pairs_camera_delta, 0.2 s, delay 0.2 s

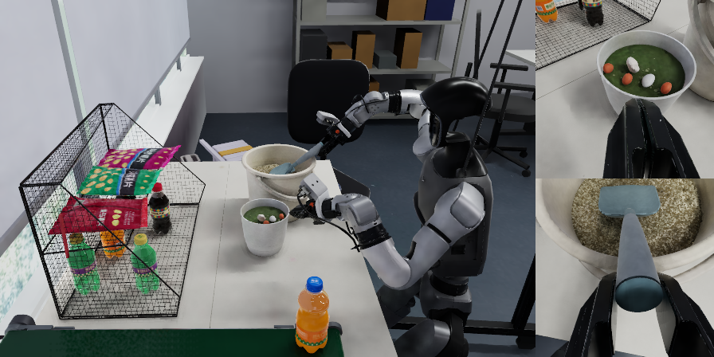R 157 -80 1329, -71 69 16, -20 -41 89, 24. L 63 84 1082, -73 13 67, 58 -39 71, 0. Camera 746, 0 -88 -47

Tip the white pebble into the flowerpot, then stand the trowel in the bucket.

R: position x=+1 y=+1 z=+1 rotation rx=-0.1 ry=+0.6 rz=-0.5 grip=+13 | L: position x=+0 y=+0 z=+0
